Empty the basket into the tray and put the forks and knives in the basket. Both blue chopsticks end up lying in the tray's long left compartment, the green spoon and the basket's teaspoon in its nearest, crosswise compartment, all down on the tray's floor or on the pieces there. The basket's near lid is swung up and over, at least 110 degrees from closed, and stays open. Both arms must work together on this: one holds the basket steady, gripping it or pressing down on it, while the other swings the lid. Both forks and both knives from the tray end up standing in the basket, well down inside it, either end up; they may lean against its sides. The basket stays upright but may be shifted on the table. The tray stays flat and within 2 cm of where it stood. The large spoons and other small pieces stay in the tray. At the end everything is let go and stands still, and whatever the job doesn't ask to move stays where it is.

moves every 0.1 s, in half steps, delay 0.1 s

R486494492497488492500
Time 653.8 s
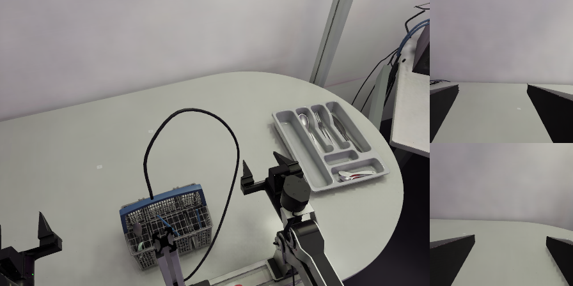C548 R525662387470509595595499530090 L385656333465499594594498535090

R471490485492478486500
R466480483490472481500
R463478480488468481500
R463478480488468481490
R465478480488470481490
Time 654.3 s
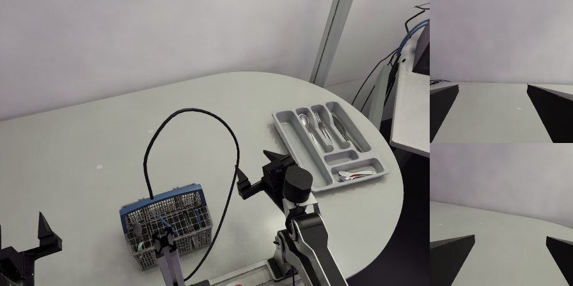C548 R517660383450521584584488553086 L385656333465499594594498535090

R465478480488468481488
R464478478487466482493
R465478478487468482490
R465480478489468483493
R464480478489464483490
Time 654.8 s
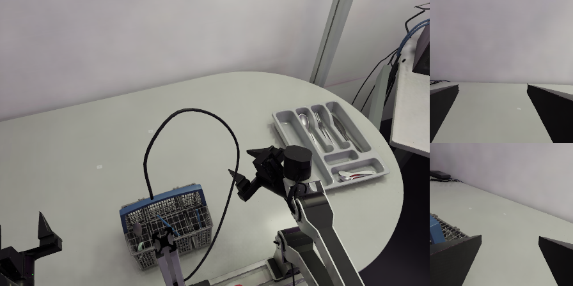C548 R508656377435538566564481574069 L385656333465499594594498535090

R464482478487464482493
R465482480487466484489
R464482478487464484493
R464486478487464484491
R463486480487464484494
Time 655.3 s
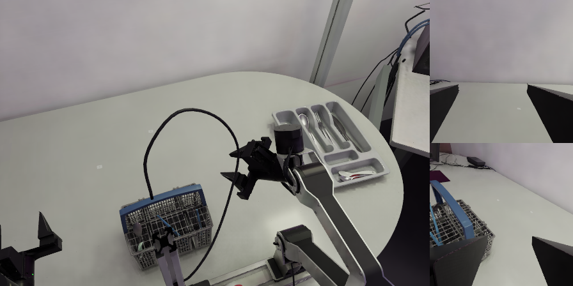C548 R500652372425553540536482591054 L385656333465499594594498535090

R462490481489464483500
R462492481489464483500
R462494481487464484500
R462496481487464484500
R463502484487464484500
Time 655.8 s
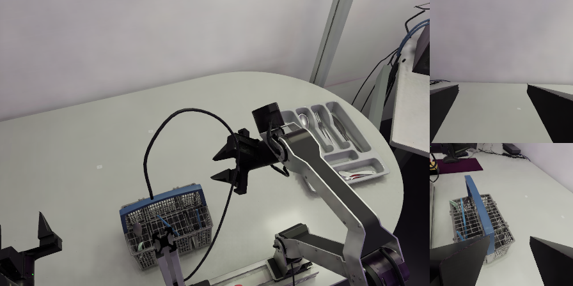C548 R492651367426565515508486599051 L385656333465499594594498535090

R463506484487464484500
R467510485489468485500
R470512489490472486500
R476510491492478488500
R485506494494486493500
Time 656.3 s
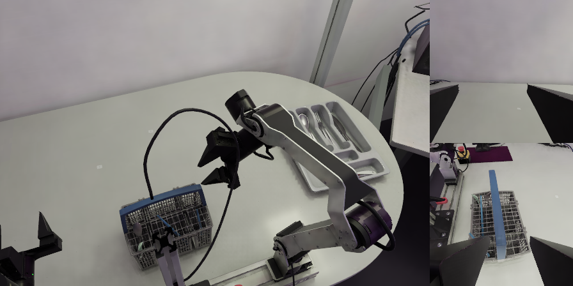C548 R484654363434574489479495598051 L385656333465499594594498535090

R489506496495488496500
R489508494496488494500
R488510493496488494500
R486510492496486494500
R488512493494486493500
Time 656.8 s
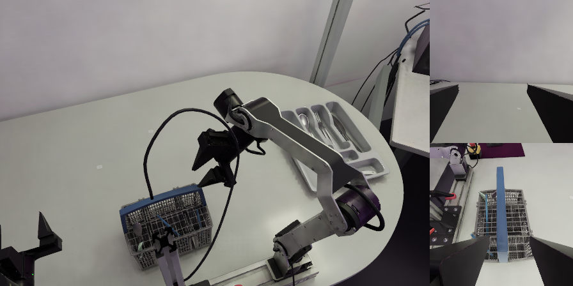C548 R482655362438576482471498596051 L385656333465499594594498535090

R491508495496492494500
R496502499
hold
hold
hold
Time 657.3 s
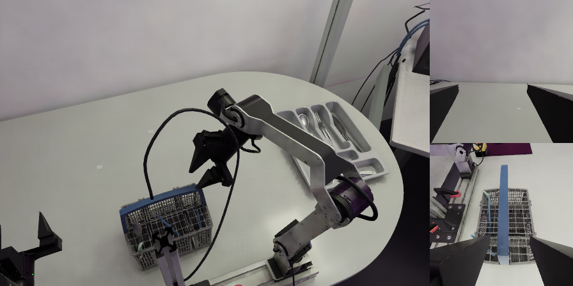C548 R481657362440577478466501594051 L385656333465499594594498535090

hold
R494510493500498500495
R488520487499498502495
R485528484497498501492
R487530482498498499494
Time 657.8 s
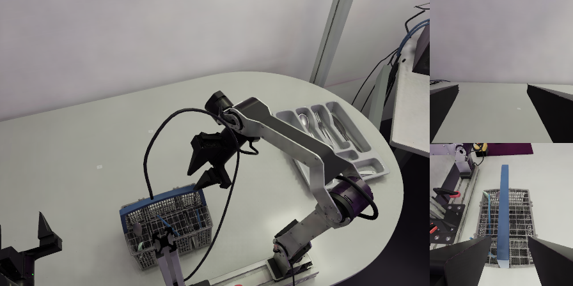C548 R479659360441577477465501594044 L385656333465499594594498535090

R487528482498498499492
R487528482497498501495
R493518489
R498508495
R499502497500500500463
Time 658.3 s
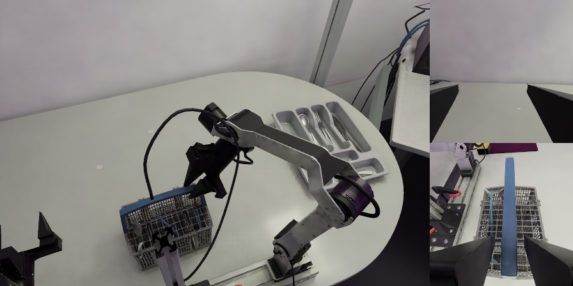C548 R477664358441577475464502593037 L385656333465499594594498535090

R498500499502500501463
R498500499502500501477
R498500499499500502485
R500500500499500502485
R500500500502500501485
R489500511
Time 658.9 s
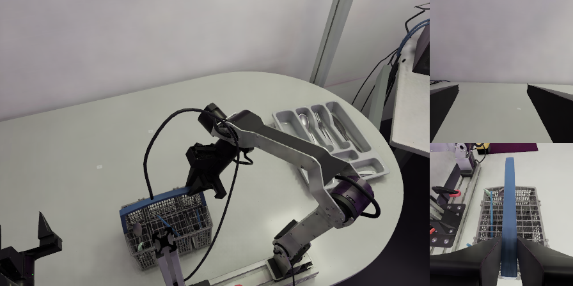C548 R477664358441577476464502593016 L385656333465499594594498535090

R475498521
R468500528500496500490
R465500532
R466500534
R466500532502498501490
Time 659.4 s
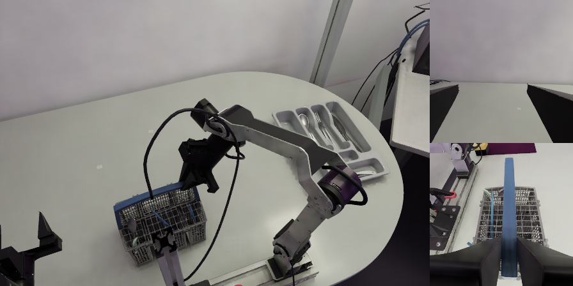C548 R471664363441577475463502593016 L385656333465499594594498535090

R477498521
R480498520502498501490
R480498520
R480498520501498498490
R486498514
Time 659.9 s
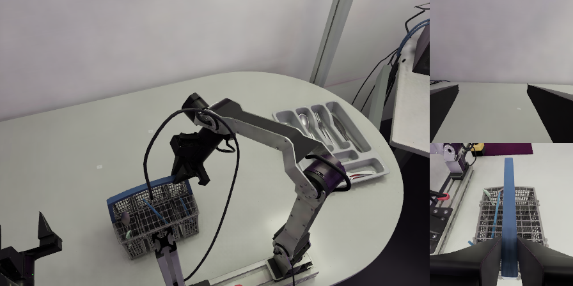C548 R466664367441577474462502592016 L385656333465499594594498535090

R487498512
R488498510
R487498512500498500490
R487498512
R487498512
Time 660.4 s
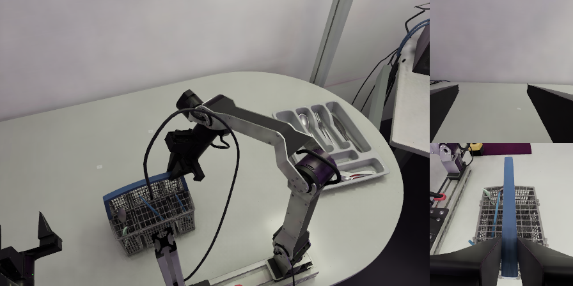C548 R463664370442577474461502592016 L385656333465499594594498535090

R492498510
R496498505
hold
R499498502500498500530
R499498502500498500530
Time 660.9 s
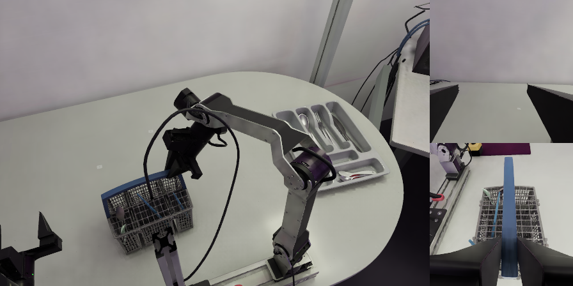C548 R462664370442577474461501592021 L385656333465499594594498535090

R499498502500500500524
R500500500500500500505
hold
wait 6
R517480506
R531460514
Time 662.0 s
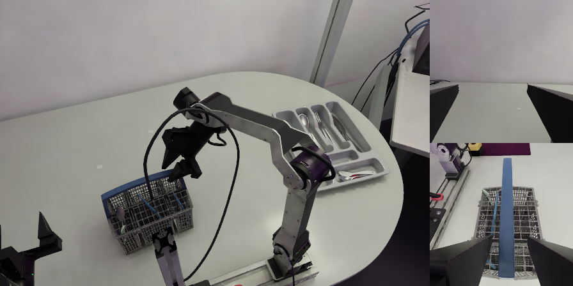C548 R463663371443578473460502591045 L385656333465499594594498535090

R537452520503510510500
R535452520507516520500
R536474512507522526500
R537496505506526528500
R537516497504524529500
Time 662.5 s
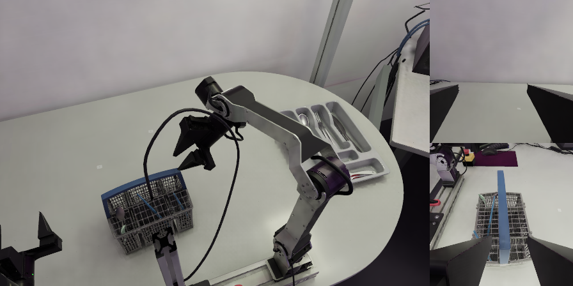C548 R470655375431570483471493595045 L385656333465499594594498535090

R536522494503522531500
R534530489499522532500
R532534484499522532500
R532540472497518531495
R534544461496516533495
